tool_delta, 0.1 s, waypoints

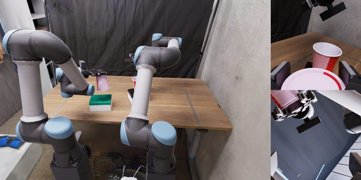R -54 389 1126, -89 -4 -46, 38 -64 -67, 85. L -232 469 1043, 88 18 44, 47 -18 -86, 58. Camera 757, 0 51 86, 100 0 0

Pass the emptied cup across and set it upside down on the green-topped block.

R498502491500500500501 L431492487501494521500
